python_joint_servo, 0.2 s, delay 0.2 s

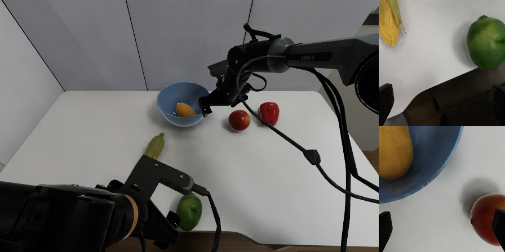R joints 25 117 -86 -3 44 3, 425 -100 119, 29 14 -95, 44 -90 0, 99. L joints -84 84 -43 25 51 -74, 103 76 139, 32 -4 -95, -42 -90 -10, 95. Camera -1 -20 523, 65 3 -76, 2 -100 -2
right.servo_j([0.440, 2.046, -1.501, -0.057, 0.765, 0.048])
right.gripper.move(0.099)
left.servo_j([-1.470, 1.464, -0.745, 0.442, 0.889, -1.286])
left.gripper.move(0.095)

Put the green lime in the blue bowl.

right.servo_j([0.271, 1.808, -1.105, -0.076, 0.496, 0.067])
right.gripper.move(0.100)
left.servo_j([-1.520, 1.720, -0.923, 0.542, 0.810, -1.618])
left.gripper.move(0.093)
